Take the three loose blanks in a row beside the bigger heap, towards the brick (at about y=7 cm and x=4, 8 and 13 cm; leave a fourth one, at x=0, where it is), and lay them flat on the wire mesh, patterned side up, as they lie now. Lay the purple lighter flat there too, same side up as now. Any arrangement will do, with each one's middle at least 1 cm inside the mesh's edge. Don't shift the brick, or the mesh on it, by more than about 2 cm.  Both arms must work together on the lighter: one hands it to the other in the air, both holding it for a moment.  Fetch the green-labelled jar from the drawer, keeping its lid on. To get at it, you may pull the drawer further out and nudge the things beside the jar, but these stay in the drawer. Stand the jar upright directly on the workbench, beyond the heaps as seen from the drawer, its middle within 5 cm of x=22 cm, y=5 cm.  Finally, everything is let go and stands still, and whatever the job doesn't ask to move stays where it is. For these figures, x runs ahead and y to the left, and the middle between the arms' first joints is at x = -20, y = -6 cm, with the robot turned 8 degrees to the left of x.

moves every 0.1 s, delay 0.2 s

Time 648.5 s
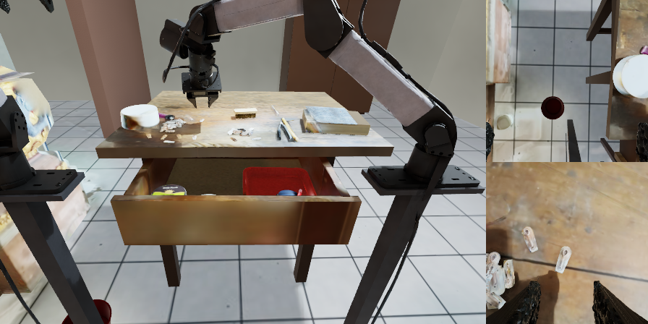C530 R472560435490585552598500520038 L380500417499590545600499504094

R493511514501500503500
R491507512502500504500
R491507510502499504500
R491506507501499504500
R493507506
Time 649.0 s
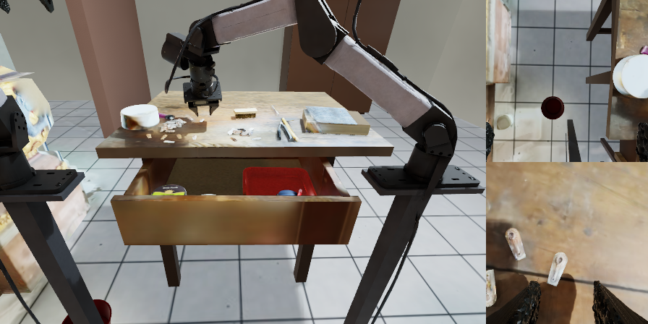C530 R471566437491585552598499519038 L380500417499590545600499504094

R495511506
R497513505
R497514505
R498514505
R498511504
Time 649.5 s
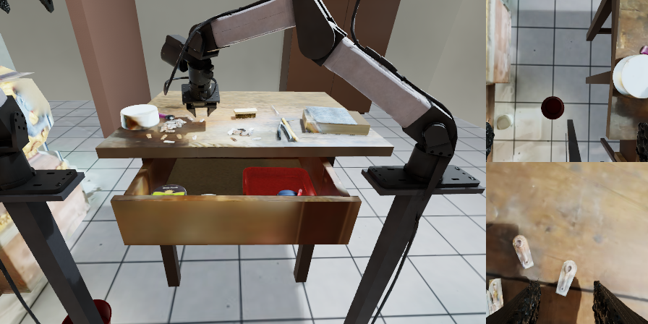C530 R470568438489584553598501519038 L380500417499590545600499504094

R498509504
R498507503
R498506503
R498506503
R498506503
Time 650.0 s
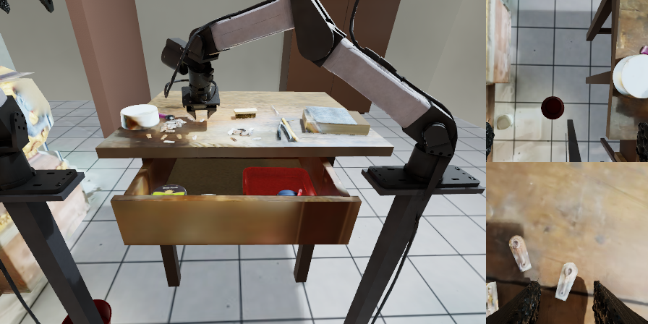C530 R470569438489584553598501519038 L380500417499590545600499504094

R498506503
R498506503
R498506503
R498505503
R498504502
R498503502
R498503501
R498503502
R498503502
R498503501
R498503501
R498503501
R498503501
R498503501
R499503501
R499503501
R499504501
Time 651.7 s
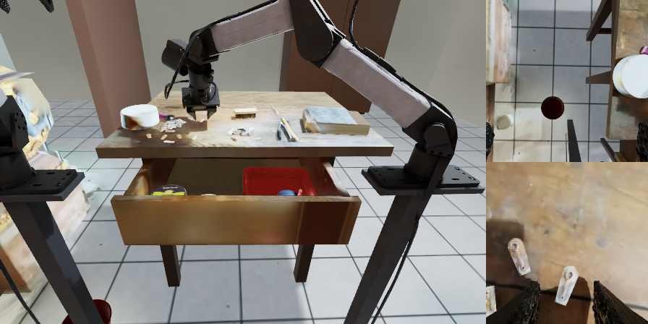C530 R470570439489584553598501519038 L380500417499590545600499504094

R499504500
R499504500
R499503500
R499503500
R499504500
R499504500
R499503500
R499503500
R499504500
R499504500
R499503500
R499503500
R499503500
R499504500
R499504500
R499503500
R499504500
R499504500
R499503500
R499503500
R499503500
R499503500
R499503500
R499503500
R499502500499500500495
R499502500500500500495
R499500499500500500492
R499498500500500501492
R499498500500500501492
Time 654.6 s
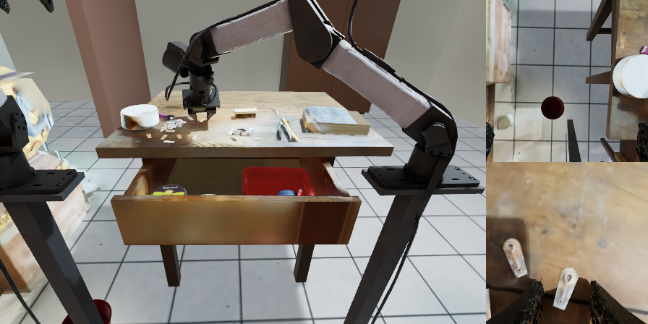C530 R470571439489584553598501519032 L380500417499590545600499504094

R499498499500500501492
R499498499500500500492
R499498499500500500492
R499498499500500500492
R499498499500500500493
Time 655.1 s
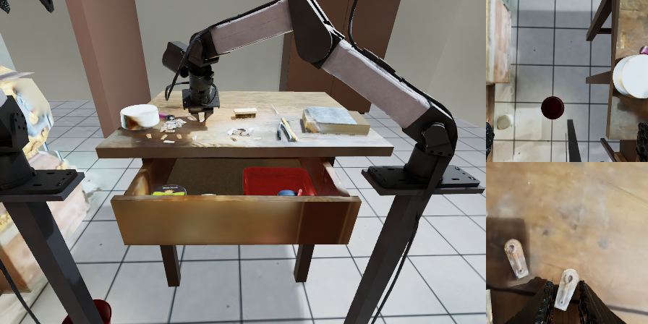C530 R470571439489584553598501519017 L380500417499590545600499504094

R500498499500500500494
R500498499500500500495
R500498499500500500495
R500498499500500500495
R500498499500500500495
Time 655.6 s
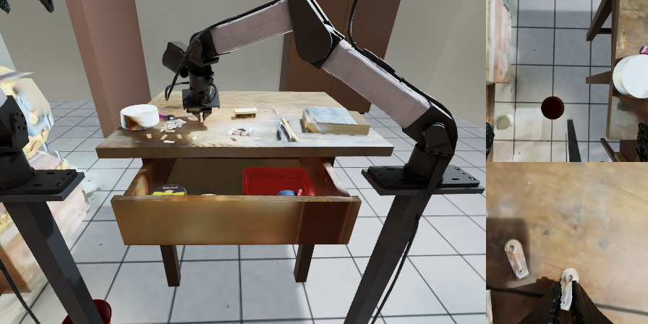C530 R469571439489584553598501519010 L380500417499590545600499504094

R500498499500500500506
R500498499
R500498499
R500498499
R500498499
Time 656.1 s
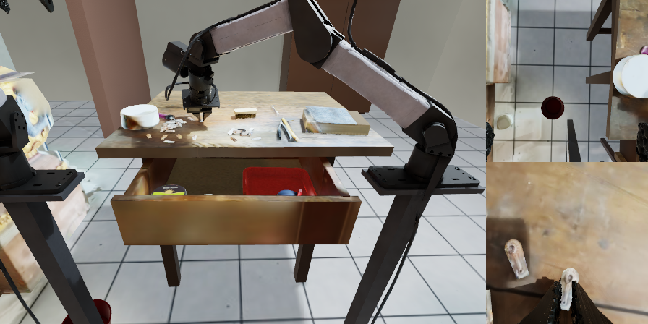C530 R469571439489584553598501519010 L380500417499590545600499504094

R500498499
hold
hold
R500498499
hold
R500498499
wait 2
R500489499 L508506503500496500460
R500480498 L516513506500492500460
R501467495 L525520510501486501466
R500457493 L526521513503480502485
R502456491 L521516514505477503492
R509455490 L518515517507474503500
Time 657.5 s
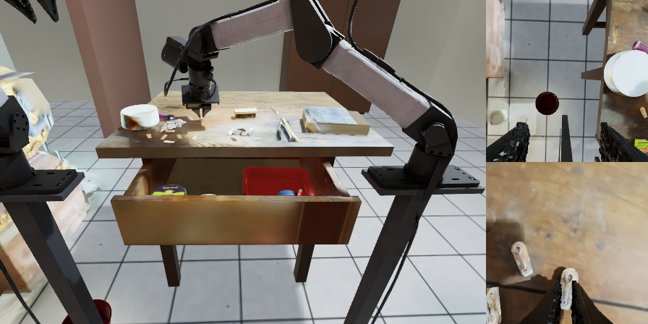C530 R469566439489584553598501519010 L390507418498592540600498507041

R515457486 L517517518507472503500
R517456484 L517518518507473503500
R526455486 L518521519506472503500
R533457490502500504500 L519524520505472504500
R536463494502500504500 L519524519505473504500
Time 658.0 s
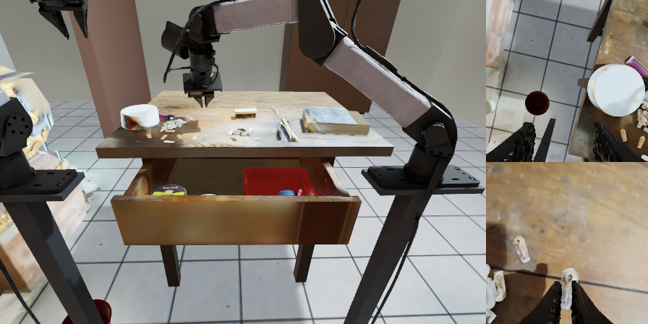C530 R474558437492586551598497519010 L402514422487590542596500529040

R531466502504500508500 L519524518505474504500
R529471507504500509500 L518523517505474504500
R535477509504500508500 L519523516505474504500
R535477510504500509500 L521521517506475504500
R534476508504499509500 L523517518507475503500
